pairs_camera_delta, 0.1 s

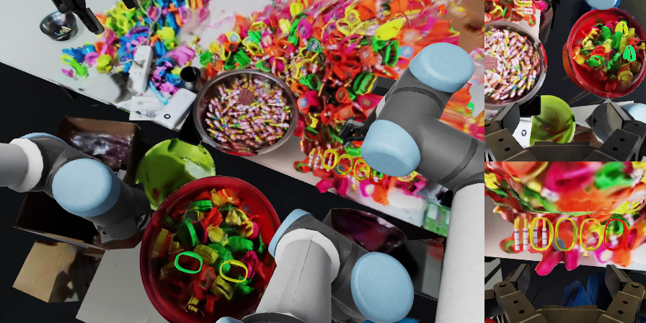R 292 -33 656, 3 35 94, 95 29 -14, 75. L -218 -249 470, 38 65 66, -36 76 -54, 85. Camera 766, 0 -43 -90

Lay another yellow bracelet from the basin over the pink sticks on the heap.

R: position x=+5 y=-1 z=-10 grip=+10 | L: position x=+0 y=+0 z=+0 rotation rx=+0.0 ry=+0.1 rz=-0.1
